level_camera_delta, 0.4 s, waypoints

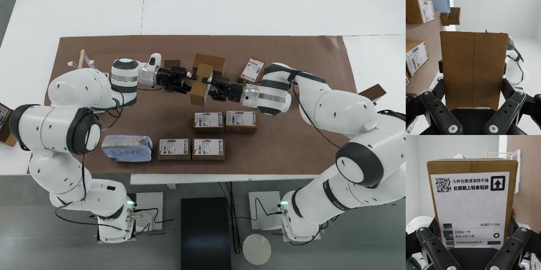R -12 887 569, -97 -1 24, -1 100 1, 85. L -33 885 574, 97 0 -25, 1 -100 2, 88. Camera 1135, -1 93 37, 100 1 0

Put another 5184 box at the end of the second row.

R524503494496499498459 L464507518500504507501
